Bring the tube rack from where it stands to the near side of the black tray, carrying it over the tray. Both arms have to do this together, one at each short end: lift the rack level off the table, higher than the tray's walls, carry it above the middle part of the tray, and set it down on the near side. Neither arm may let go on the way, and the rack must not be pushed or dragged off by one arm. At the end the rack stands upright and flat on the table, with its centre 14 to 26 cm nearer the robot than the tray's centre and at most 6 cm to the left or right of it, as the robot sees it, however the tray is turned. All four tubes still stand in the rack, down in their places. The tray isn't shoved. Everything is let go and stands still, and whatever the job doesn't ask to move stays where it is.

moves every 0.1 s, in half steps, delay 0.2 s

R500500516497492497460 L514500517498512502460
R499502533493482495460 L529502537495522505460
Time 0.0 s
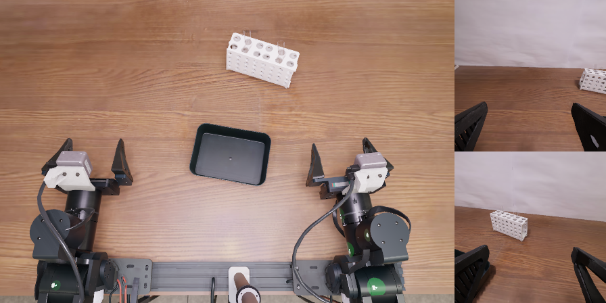C574 R554653301489508599599495512097 L437652302502508600600498499096

R500502567490464490465 L556502576494544510465
R490480592497444488486 L580482603503564514486
R481448619509426486493 L599448632518582515492
R477422636525414482500 L611410654536592513500
R477426640528410479500 L615402661543598511500
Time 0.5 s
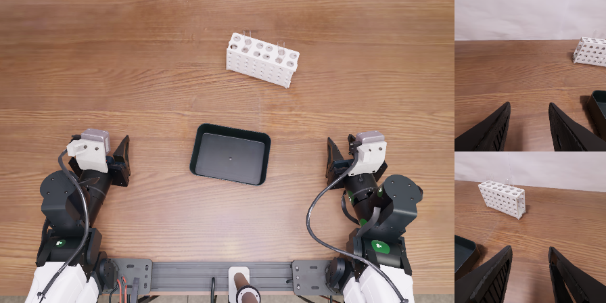C574 R559668310481536591598501520044 L443669312520537591598495481044

R482456631520410479500 L615430653534600513500
R480498615502412479500 L617476632518602515500
R479534599486414483500 L619514613504604518500
R472554580476416485500 L624542588492604518500
R466568561468418486500 L621562568482604518500
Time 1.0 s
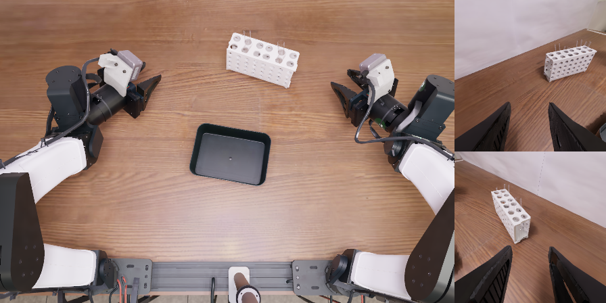C574 R561661344444537574577488563044 L462661347564531571573505432044

R454572533463422490500 L617570538475600518500
R439568509459424493500 L609574513469594517500
R437554483460434496500 L589570476468580513500
R443542465463446500500 L573560459468568511500
R457528446466466503500 L545546445469548507500
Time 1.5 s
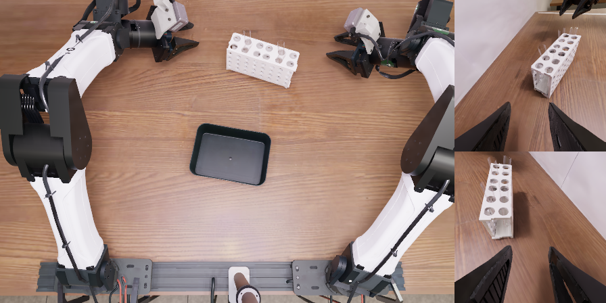C574 R560670367426553541540486591044 L483668371586543527524512404044

R473518444470482504500 L522532434469530501500
R483512450475490506500 L505518431471516498500
R486510466481494506500 L502504454480508494500
R489508476485496505500 L504500471488506492500
R489510480487498505500 L505498476490504492500
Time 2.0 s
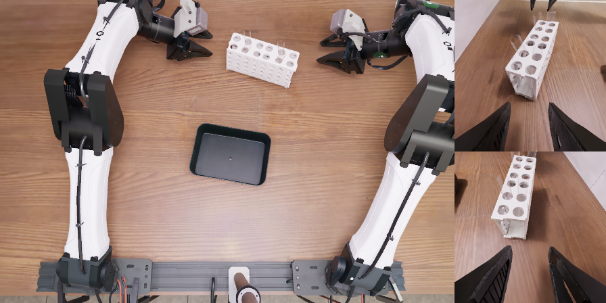C574 R555674365422558522523494597044 L490675368586551502501504400044

R490508484487498505500 L504496483492504493500
R491506488491498504500 L502496489495502495500
R492504493495500503500 L501496496
R495500495
R496498499
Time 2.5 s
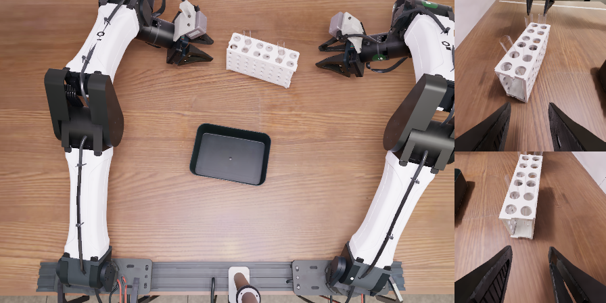C574 R554675362421558518521500598044 L491675365588548498498499400044

hold
R498496500
R498494502
R501492504
R501490504
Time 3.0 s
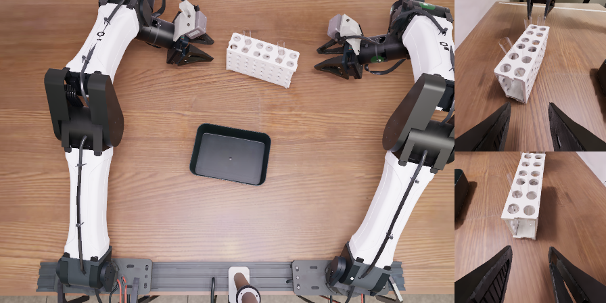C574 R554676361420558516521501598044 L491675365588547498498499400044

R501490504
R500490502
R500490502
R500490502
R500490502
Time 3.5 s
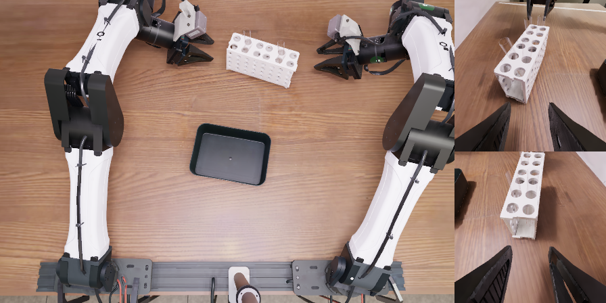C574 R554677362420558517522501598044 L491675365588547498498499400044

R485512514 L514524509500498502500
R471534527 L529546518502496502500
R458548532 L540552522504494501500
R451560529 L548552522506492501500
R457568520 L549556510501496504500
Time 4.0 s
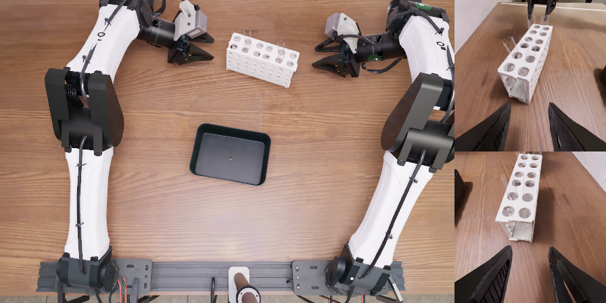C574 R551677364420558518522499598044 L491676366588547500500500400044

R470570513492500502500 L544550505499498504500
R483564508492502502500 L530536506
R485558505492502502500 L523542501497498505500
R480550502492500500500 L521548495495498505500
R478546501492498500500 L523546493493500506500
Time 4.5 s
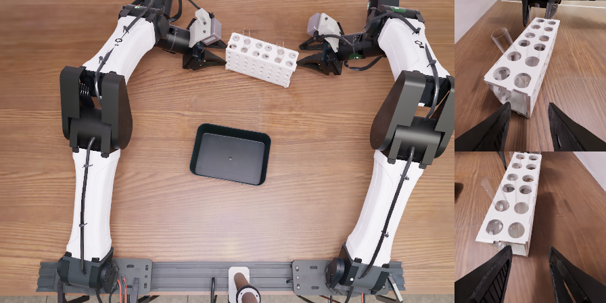C574 R544681367420557518521498598044 L499682367589547501501500400044

R479546498494498499500 L525544492495500505500
R484550500494500499500 L523538495
R483552498492500500500 L522534497
R490544500494500499500 L515524503
R497536503 L511516504503500503500
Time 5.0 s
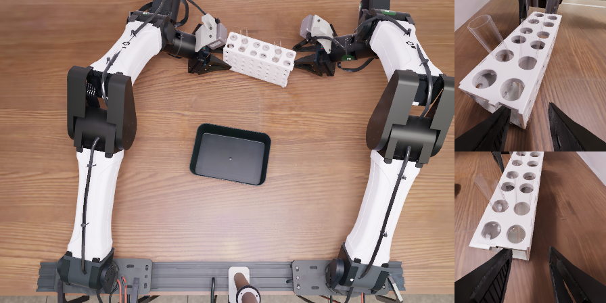C574 R540683367420557518520498598044 L502686365588547500501498400044

R498536500 L508510507
R500536500 L508510507
R500536500 L508510507
R500536500 L507512505
R500536500 L507512505
R500536500 L507512505
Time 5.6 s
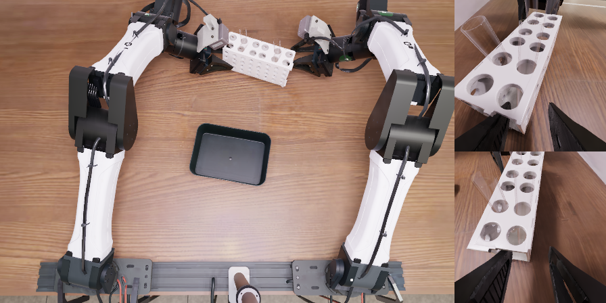C574 R540683367420557518520498598044 L503686366588547500501498400044

R500532500 L507510503
R500520502 L502506502
R501506504
R501496506
R501494506
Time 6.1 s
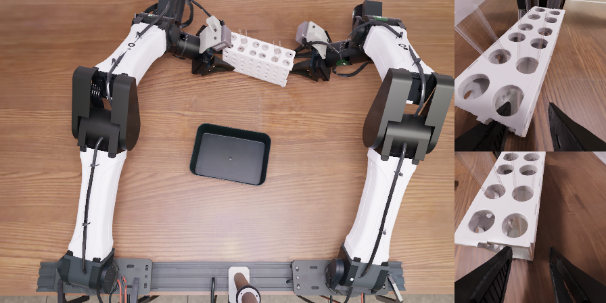C574 R539689367419557515520502598044 L504687366588548500501498400044

hold
hold
hold
hold
R502502498500500500460 L498500500500500498460
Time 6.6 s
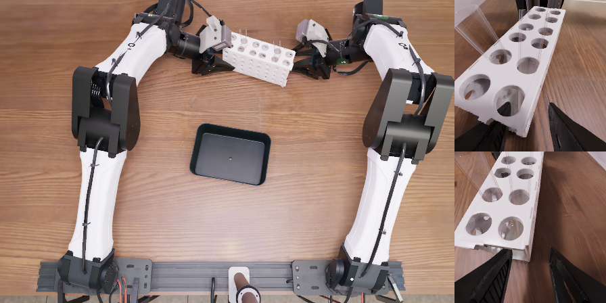C574 R539688368420557516520500598044 L504687366588548500501499400044

R502502498500500500460 L500500500500500498460
R502502498500500500478 L500500500500500498478
R495502487 L497502507500496500491
R492502483494498501500 L492500510498494500492
R492504483494498501500 L494500510498494500492
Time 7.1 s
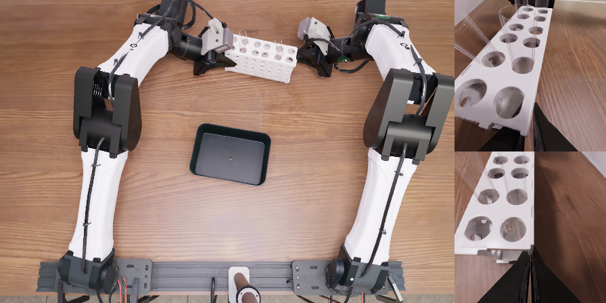C574 R541688370421558519522498598003 L505687364588548498498500400009

R492504483494498501497 L494500510498494500492
R491486475488498503497 L493484504494494501492
R491468469484498503497 L491468496488494503492
R489438461484498503497 L488438490488494503492
R486408456482498504497 L486408485488494503492
R482382455493498504497 L484380481498494502492
R479360460505498503497 L480358484511494502492
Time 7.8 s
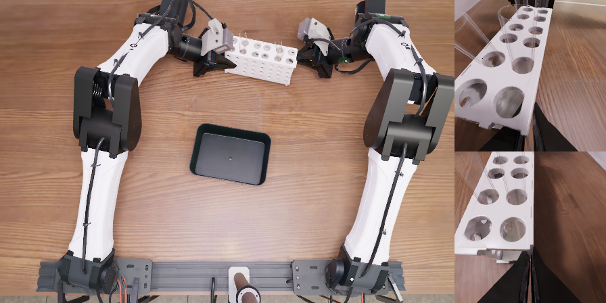C574 R541687367421559516522502598003 L505687362588547495497495400009

R478376464511498502497 L479374488515492503492
R479408468509498502497 L480404494515492503492
R479444472505498503497 L481442496509492502492
R480468476 L482462500505492503492
R481468478 L482462502507492503492
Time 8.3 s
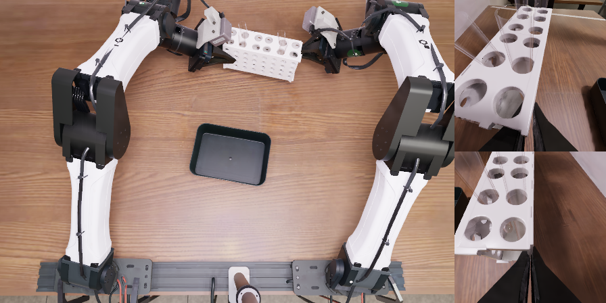C574 R540671362421559517522501597003 L504671357588547495497496400009

R480456484507496503497 L481452508511492502492
R481448490511496502497 L483446514515492501492
R485448495511496502497 L484444520515492501492
R485452495511496502497 L486450521515492501492
R487456495509496502497 L486454521513492501492
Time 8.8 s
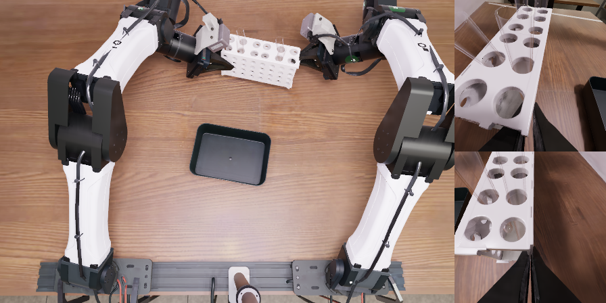C574 R539673359421559515522505597003 L503672354588547494497493400009

R487458495509496502497 L486454521513492501492
R487460495509496502497 L486454519513492503492
R487468495507496503497 L488462519511492504492
R487480495503496503497 L486472519507492503492
R487486495 L487480517505492503492
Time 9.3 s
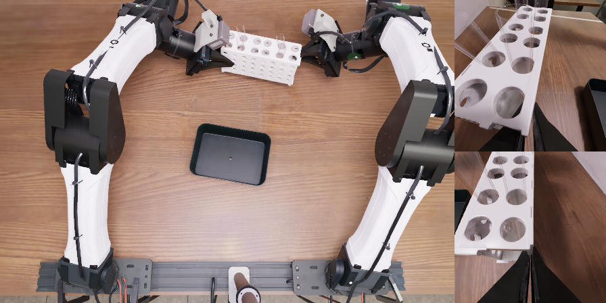C574 R539669359421559517522501597003 L503669354588546495497496400009

R487488495 L487480517505492503492
R487488495 L487480517505492503492
R487488495 L487480517505492503492
R487488495 L487480517505492503492
R487488495 L487480517505492503492
R487488495 L487480517505492503492
R487488495 L487480517505492503492
R487488495 L487480517505492503492
R487488495 L487480517505492503492
R481486486505498503497 L481478508511492502492
R474486477509498504497 L477476499516492500492
R466484456511496504497 L468474476516490500492
R460478447513496503497 L464466465518490500492
R459476442511496504497 L460466456518490500492
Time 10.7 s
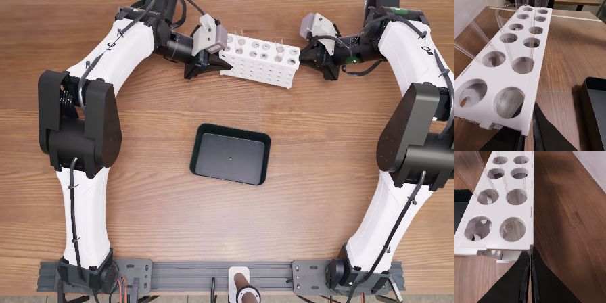C574 R537670356421559517522501598003 L501670351588546496497496400009

R458478440509496504497 L461468453516492500492
R464484448507496505497 L467474460515492501492
R468488448505496505497 L470480455513496501492
R470490445505496503497 L470482449511500502492
R468490439505494503497 L470484439509502502492
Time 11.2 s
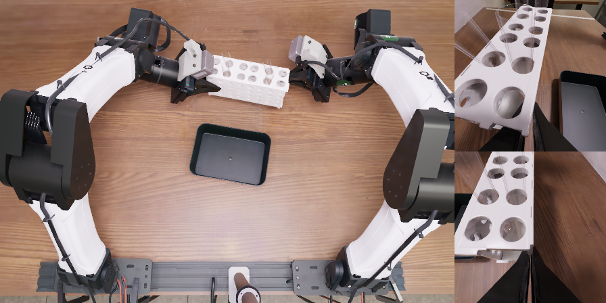C574 R531668342421559517520498598003 L495668336589546499499499400009

R474490457505496503497 L476482456511504502492
R475492452503494503497 L477484450509506502492
R476496446501494504497 L477488442508508500493
R472498430499494504497 L475492422504508501493
R478496447501494504497 L479488443506506501494
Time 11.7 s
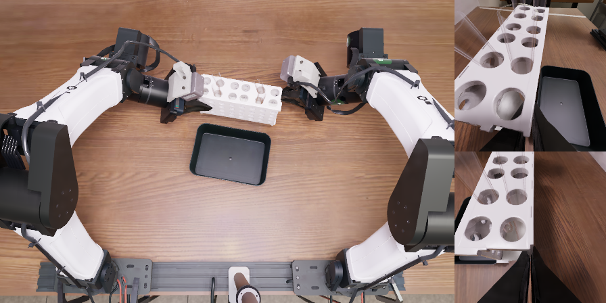C574 R526667331420559515517498598003 L491668324588547497497499400008

R480492447501496504497 L482486445506508499494
R481494443501494504497 L483488440506510499495
R479500425499494504497 L481492422504510499495
R480498416499492504497 L482488416504510499496
R481498414499492504497 L482488418504510499496
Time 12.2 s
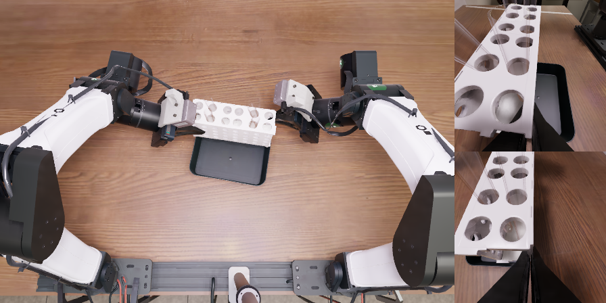C574 R522667318420559512514499599003 L487668310587548492492499400005

R484498419499492504497 L486488425504510499496
R488500417498490502497 L490492424504510499497
R489502414498488502497 L493494422506510499497
R493502413498488502497 L495494421506510499497
R496506409498488502497 L499496420506510499497
